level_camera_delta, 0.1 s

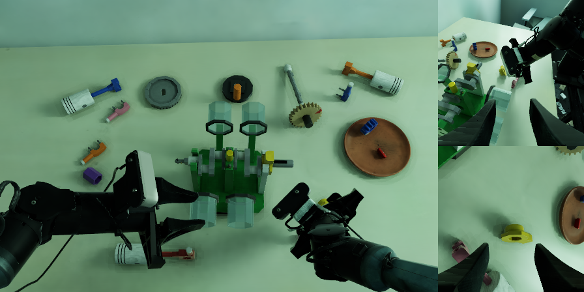R 198 787 235, 19 84 50, 68 -48 55, 54. L -49 610 188, 87 46 16, 23 -11 -97, 41. Camera 855, -1 90 44, 100 1 0

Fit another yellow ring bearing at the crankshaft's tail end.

R508506498499500499501 L500500500500500500499
